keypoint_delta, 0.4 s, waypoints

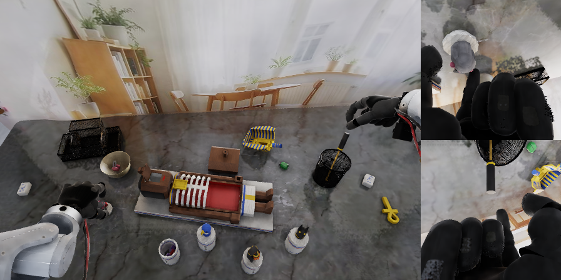R 391 510 505, -71 70 8, -43 -35 -83, 32, tips -17 -130 216, -4 -163 201, -6 -114 116, 1 -118 100, 4 -112 83. L -331 667 335, 31 94 14, -40 0 91, 46, tips -26 139 199, -16 192 193, -14 134 98, -5 130 90, 3 129 80. Camera 711, -1 75 66, 100 2 0

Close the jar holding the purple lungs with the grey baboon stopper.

R500500500502502504498499496t501500500i500500500m500500500l500500500 L500513500499500504502499495t500500500i500500500m500500500
